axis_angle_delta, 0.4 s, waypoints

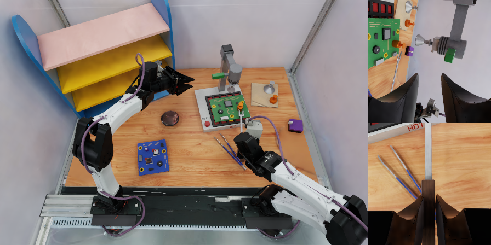R 227 -218 104, 79 -4 -62, -9 -100 -4, 16. L 442 6 268, 59 -74 -31, 20 -24 95, 31. Camera -180 -12 966, 52 4 -85, 2 -100 -4

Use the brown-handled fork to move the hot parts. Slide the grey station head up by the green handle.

right position: 0.7 -0.1 0.1; gripper: 0.0
left gripper: 3.0
